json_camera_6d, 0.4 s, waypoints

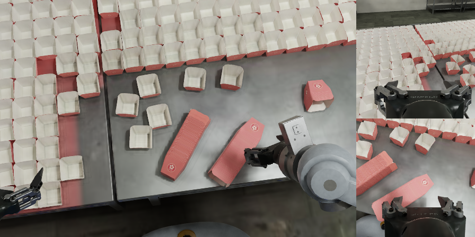R 195 58 953, -15 -11 98, 93 -36 10, 79. L -330 95 845, 12 -61 78, 99 12 -6, 102. Camera 1031, 0 -30 -95
{"right": {"position": [0.195, 0.058, 0.953], "rotation": [-0.343, -0.926, -0.158, 0.927, -0.361, 0.105], "gripper": 0.079}, "left": {"position": [-0.330, 0.095, 0.845], "rotation": [0.056, -0.784, -0.618, 0.991, 0.121, -0.063], "gripper": 0.102}}

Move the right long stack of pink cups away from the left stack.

{"right": {"position": [0.154, 0.063, 0.971], "rotation": [-0.369, -0.921, 0.126, 0.928, -0.356, 0.111], "gripper": 0.078}, "left": {"position": [-0.330, 0.095, 0.845], "rotation": [0.056, -0.784, -0.618, 0.991, 0.121, -0.063], "gripper": 0.102}}
